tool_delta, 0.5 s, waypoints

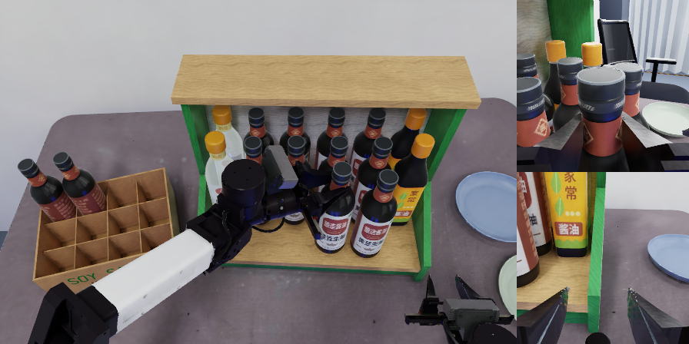R 306 736 289, 3 26 96, 100 0 -3, 46. L 112 579 405, 94 7 33, 33 0 -94, 28. Camera 871, -4 80 60, 100 5 0

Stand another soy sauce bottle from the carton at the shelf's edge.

R500500500500500500499 L481503503498500501482
